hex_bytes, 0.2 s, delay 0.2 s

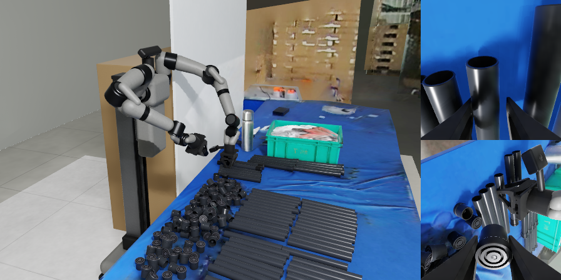R -32 667 1660, 44 70 57, 43 -71 55, 31. L 99 810 1796, 0 100 0, 43 0 90, 32. Camera 826, 0 34 94, 100 0 0

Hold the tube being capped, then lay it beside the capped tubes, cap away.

800800800800800800CC180D7F67F77FD80D805E40
